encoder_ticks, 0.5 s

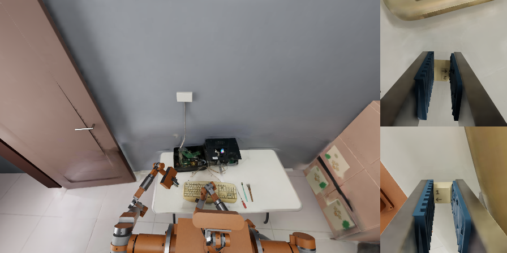R joints 123 -110 -121 -65 3 103 -31, 344 11 21, -1 0 -100, 92 -40 -1, 13. L joints -119 -80 120 -67 -56 84 88, 510 224 22, -13 -54 -83, -95 31 -5, 13. Camera -105 76 1374, 70 3 -71, 5 -100 0
3453,802,673,1307,2078,3224,1700,13,695,1143,3409,1281,1415,3006,3050,13

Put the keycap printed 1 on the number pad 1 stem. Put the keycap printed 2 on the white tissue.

3462,801,680,1272,2079,3268,1697,8,694,1156,3406,1237,1411,3037,3022,7
